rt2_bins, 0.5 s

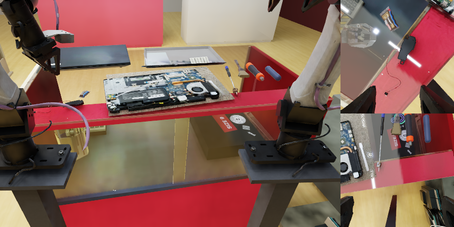R 277 -357 302, 47 -1 -88, -2 -100 0, 90. L 257 311 132, 19 -18 -96, -69 -73 0, 43. Camera -414 3 417, 83 -5 -55, -5 -100 2

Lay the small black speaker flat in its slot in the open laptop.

0 128 128 128 128 128 128 0 126 118 93 131 137 86 132
